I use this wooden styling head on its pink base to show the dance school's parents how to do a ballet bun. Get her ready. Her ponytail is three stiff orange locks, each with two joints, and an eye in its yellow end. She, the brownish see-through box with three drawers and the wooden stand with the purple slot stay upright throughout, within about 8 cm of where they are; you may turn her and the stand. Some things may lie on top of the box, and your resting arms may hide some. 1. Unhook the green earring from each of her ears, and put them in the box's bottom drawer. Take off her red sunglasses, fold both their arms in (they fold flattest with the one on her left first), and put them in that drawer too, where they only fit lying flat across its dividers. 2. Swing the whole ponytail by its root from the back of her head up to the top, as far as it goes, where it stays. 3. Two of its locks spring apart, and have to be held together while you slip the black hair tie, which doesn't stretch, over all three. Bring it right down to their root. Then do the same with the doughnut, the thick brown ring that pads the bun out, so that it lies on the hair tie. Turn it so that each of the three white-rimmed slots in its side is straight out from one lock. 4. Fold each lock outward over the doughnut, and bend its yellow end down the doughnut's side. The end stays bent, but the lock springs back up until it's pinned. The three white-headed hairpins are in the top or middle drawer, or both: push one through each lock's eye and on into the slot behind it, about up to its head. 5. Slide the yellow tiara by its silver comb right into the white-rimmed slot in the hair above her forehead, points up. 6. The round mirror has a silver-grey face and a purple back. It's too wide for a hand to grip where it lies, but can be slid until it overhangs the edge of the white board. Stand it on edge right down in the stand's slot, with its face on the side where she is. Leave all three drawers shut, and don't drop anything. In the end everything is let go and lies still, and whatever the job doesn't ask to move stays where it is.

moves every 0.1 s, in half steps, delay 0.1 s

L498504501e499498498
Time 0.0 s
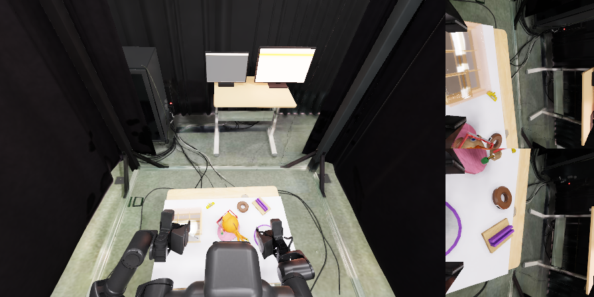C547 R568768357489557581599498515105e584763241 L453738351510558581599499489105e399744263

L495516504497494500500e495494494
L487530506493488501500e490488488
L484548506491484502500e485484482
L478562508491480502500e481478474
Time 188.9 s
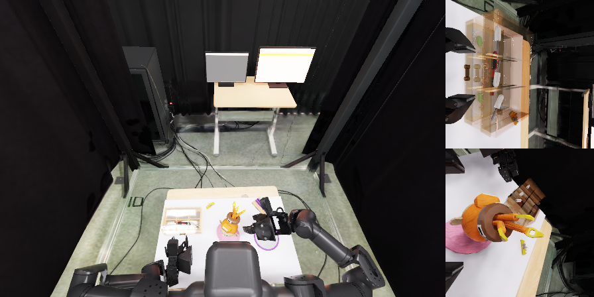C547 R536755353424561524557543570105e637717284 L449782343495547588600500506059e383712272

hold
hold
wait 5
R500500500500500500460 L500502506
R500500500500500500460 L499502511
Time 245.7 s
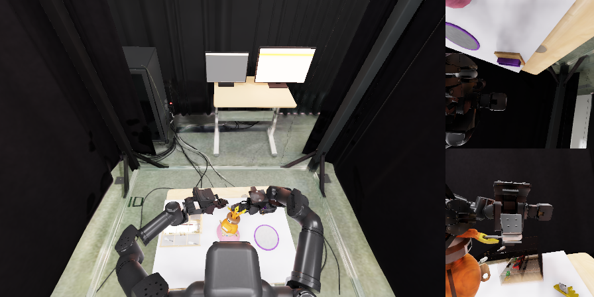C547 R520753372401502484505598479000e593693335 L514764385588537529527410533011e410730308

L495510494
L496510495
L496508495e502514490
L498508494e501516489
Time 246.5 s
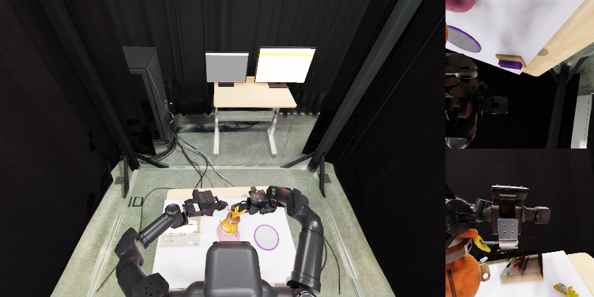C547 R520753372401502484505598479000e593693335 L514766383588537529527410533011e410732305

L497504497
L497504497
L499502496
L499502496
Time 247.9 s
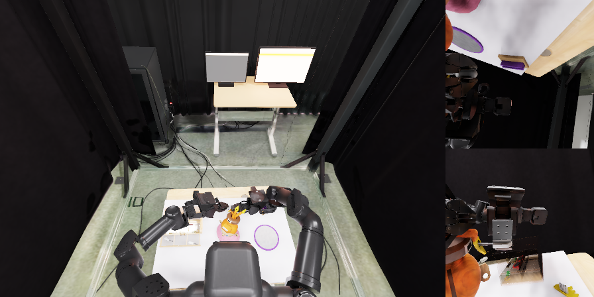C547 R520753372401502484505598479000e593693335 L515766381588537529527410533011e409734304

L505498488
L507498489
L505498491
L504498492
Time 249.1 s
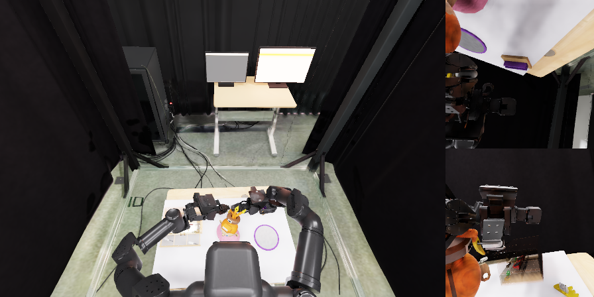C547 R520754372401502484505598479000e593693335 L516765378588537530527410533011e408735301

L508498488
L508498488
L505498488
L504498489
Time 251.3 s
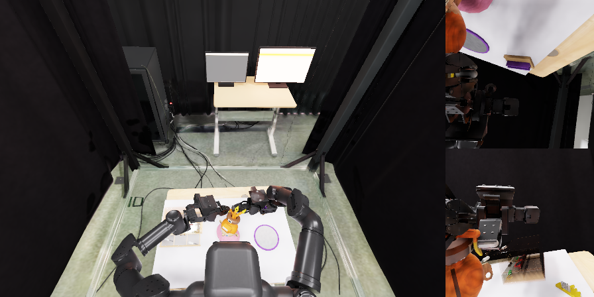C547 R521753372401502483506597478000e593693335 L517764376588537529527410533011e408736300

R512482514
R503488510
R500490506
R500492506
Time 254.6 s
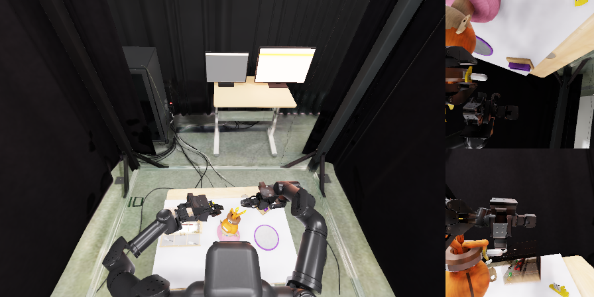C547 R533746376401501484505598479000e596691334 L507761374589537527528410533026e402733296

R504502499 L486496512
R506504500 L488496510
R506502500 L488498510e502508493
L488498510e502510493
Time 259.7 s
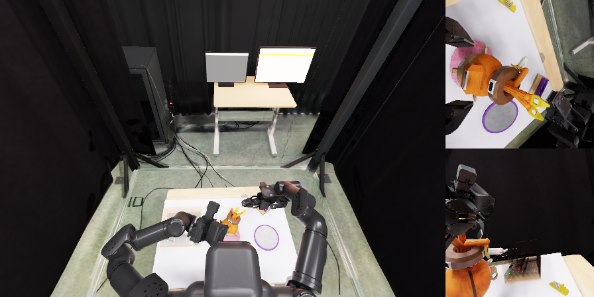C547 R534747376401502484505598478000e596691334 L508757350548576543582479446075e403723305

L504506486506506508500
L505506488505506506500
L502504490505504506500
L504504492505504506500
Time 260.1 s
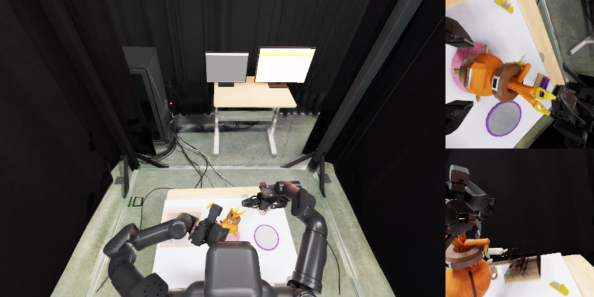C547 R534747376401502484505598478000e596691334 L508758349546576546581486443075e404723306

L504504492504506505500
L502504490504506505500
L502504490505504506500
L504504489505504506500
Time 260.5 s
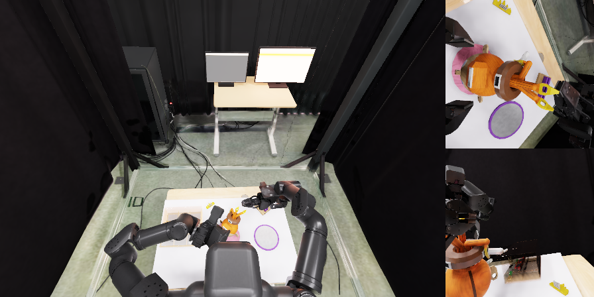C547 R534747376401502484505598478000e596691334 L508758348544576547580491441075e405723307

L505504491504504505500
L504504492505504506500
L504506492504504507500
L502506490502504506500
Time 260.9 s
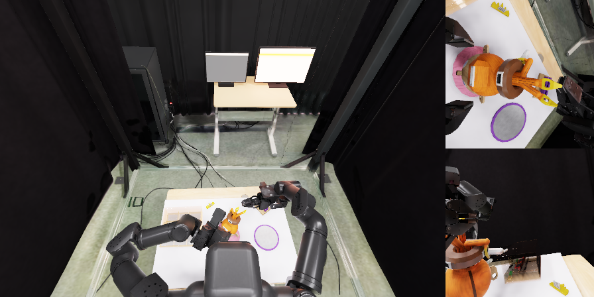C547 R534747376401502484505598478000e596691334 L509759347542576549579496439075e406724308

L502504490504504505500
L502504493504504505500
L503502495
L502502496
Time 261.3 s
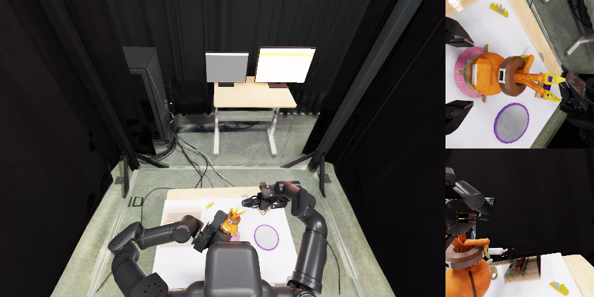C547 R534747376401502484505598478000e596691334 L509759346541576550578500437075e407724308

L500502497
L500502497
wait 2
L505510503
L511518509
L512524514500502500500
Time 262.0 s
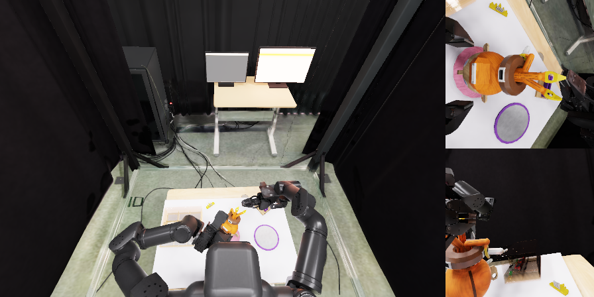C547 R534747376401502484505598478000e596691334 L510760346541576550578500437075e407724309

L512524514
L510524515
L510524515498502501500
L510524515
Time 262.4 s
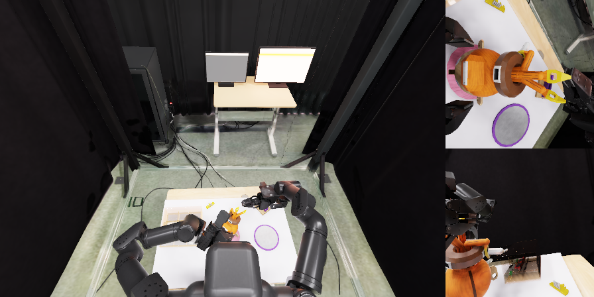C547 R534747376401502484505598478000e596691334 L512765349541576550577500436075e410726310

L510522515
L506514508500500500468
L500506503500500500468
L498502501500500500476
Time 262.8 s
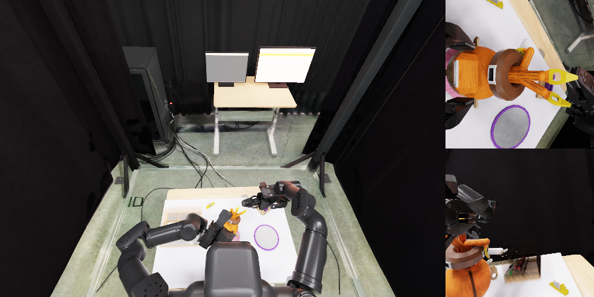C547 R534747376401502484505598478000e596691334 L514768351541577549576500435061e411727311

L500502500500500500488
L500500500500500500488
L500500500500500500488
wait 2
L497500505500516500490
L491498511500530500490
L484498516498534501490
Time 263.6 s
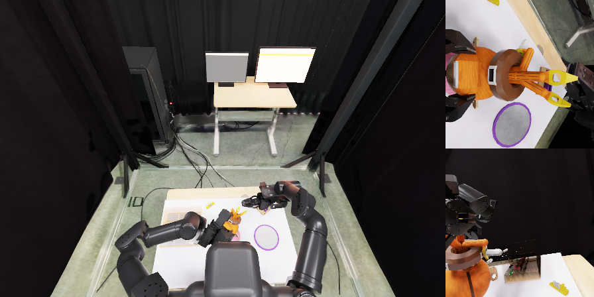C547 R534747376401502484505598478000e596691334 L514768352546576546571500429056e411726311

L484498519500534500490
L485496520501534502490
L485496520501534502490
L485496520501534502490
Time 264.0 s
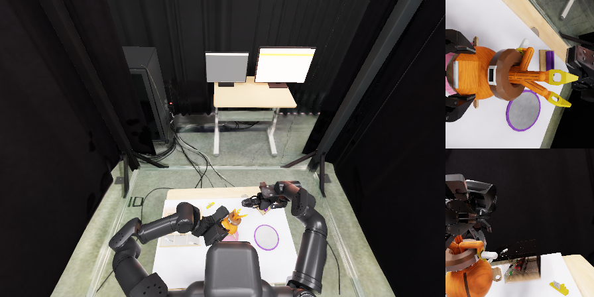C547 R534747376401502484505598478000e596691334 L512768354556577531549499413056e407720311

L487496522503532500490
L491498521502532499490
L491498521502534499490
L490500519501534502490
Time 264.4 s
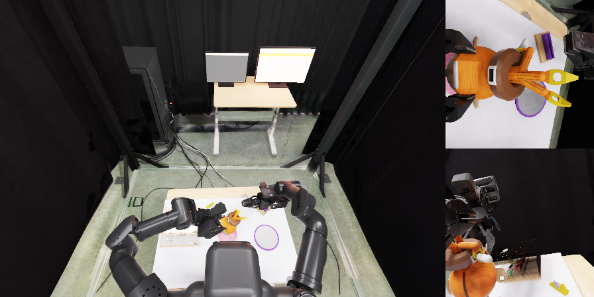C547 R534747376401502484505598478000e596691334 L510768357562577516525499403056e406716312

L491500518501534502490
L495500512500520500520
L498500507502504499520
L501498504503500500517
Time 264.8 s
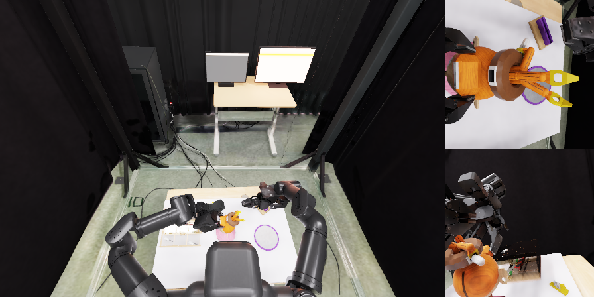C547 R534747376401502484505598478000e596691334 L508768359564577504507499400064e406712313

L501498502500500500506
hold
hold
hold
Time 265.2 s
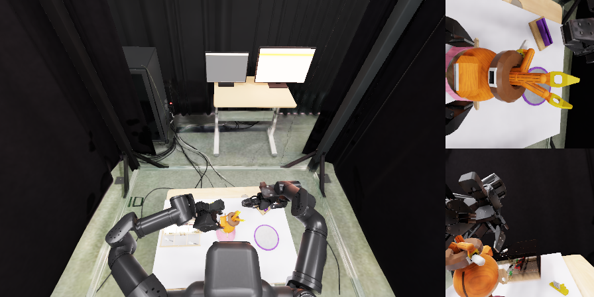C547 R534747376401502484505598478000e596691334 L508768360564577504507499400075e406712313

hold
L493490501
L484482500
L479476500
L479474500
L480474501
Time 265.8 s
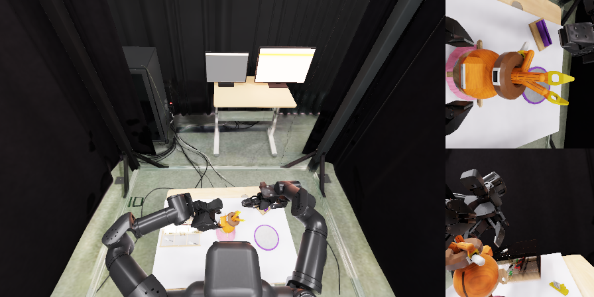C547 R534747376401502484505598478000e596691334 L506765359564577504507499400075e404710312

L480476501
L480476498
L483480499
L491488502
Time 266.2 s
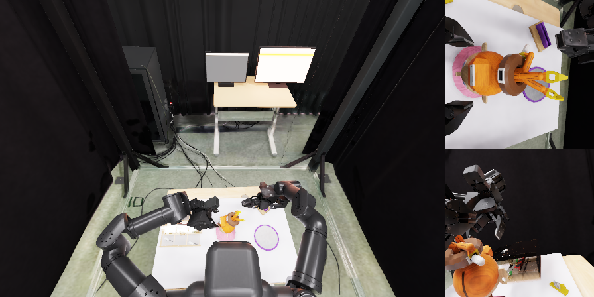C547 R534747376401502484505598478000e596691334 L502761359564577504507499400075e401708310

L497496503
hold
hold
L492504499503500503500e497498497
L475516495503502510500e493488495
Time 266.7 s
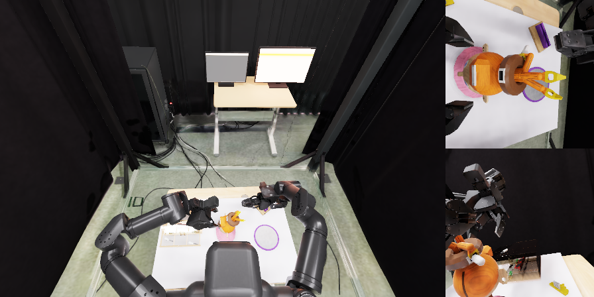C547 R534747376401502484505598478000e596691334 L501759359564577504507500400075e400706309

L450532487501504520500e488476492
L425544482499506530500e484468487
L401550479500506537500e480460483
L383550473499506540500e477456475
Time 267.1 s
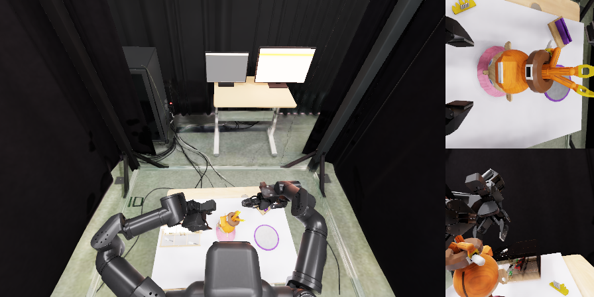C547 R534747376401502484505598478000e596691334 L490766357551586503504502400075e398702307

L371548468498504541500e473456468
L364540463495502541500e473458465
L365532457494500539500e473462462
L372524456493498535500e477466460
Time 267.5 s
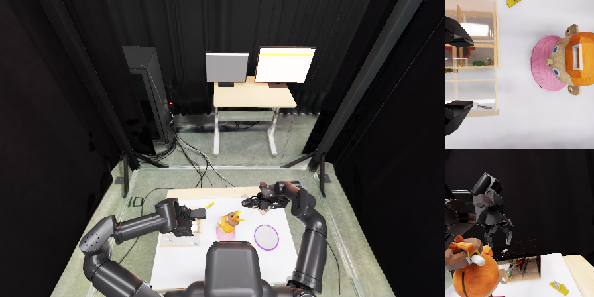C547 R534747376401502484505598478000e596691334 L463774351525597501501500400075e393693301

L388520453492498531500e478474461
L405514455492496525500e482480463
L426510458494496518500e484486466
L446506470495496512500e488492473
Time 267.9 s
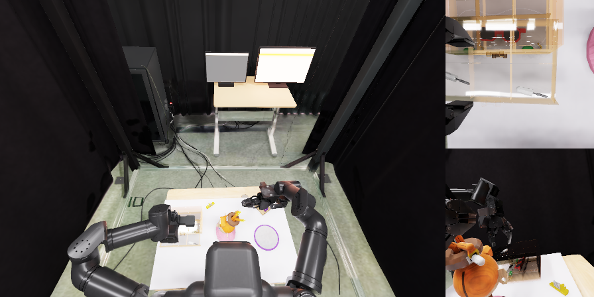C547 R534747376401502484505598478000e596691334 L442777342505600496504496400075e389688294

L469504479496498508500e493496485
L488502492e498498494
L497502497
hold
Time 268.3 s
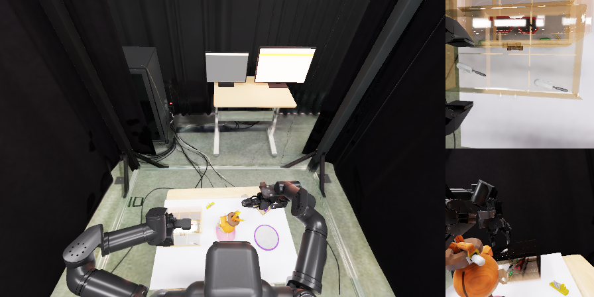C547 R534747376401502484505598478000e596691334 L436778339500600494505494400075e387687291

hold
hold
L499500498500500500460
L499500498500500500460
L500500500500500500460
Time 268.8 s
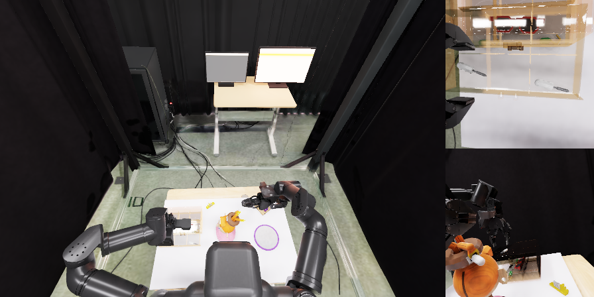C547 R534747376401502484505598478000e596691334 L436778339500600494505494400056e387687290

L500500500500500500475
L500500500500500500486
L500500500500500500494
hold
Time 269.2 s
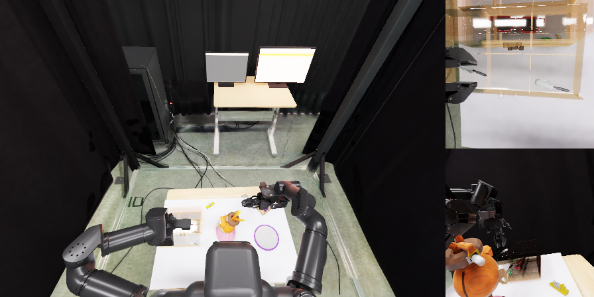C547 R534747376401502484505598478000e596691334 L436778339500600494505494400023e387687290

hold
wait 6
L500506500
L503512500
L503514500
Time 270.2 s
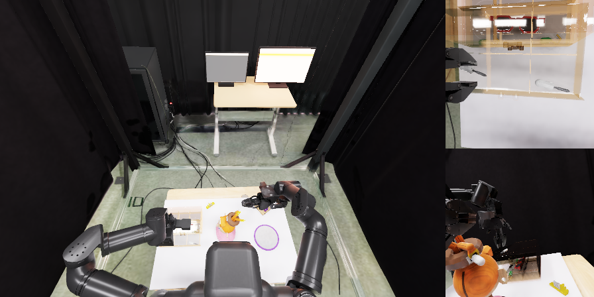C547 R534747376401502484505598478000e596691334 L436778339500600494505494400022e387688290

L503512500
L501512502
L501508502
L501506502
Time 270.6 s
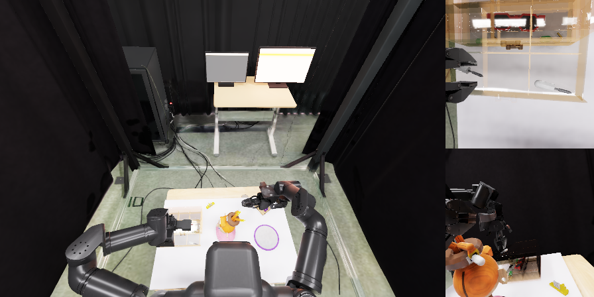C547 R534747376401502484505598478000e596691334 L436781339500600494505494400022e388688292

L501508502
L503508500
L503508500
L501506502
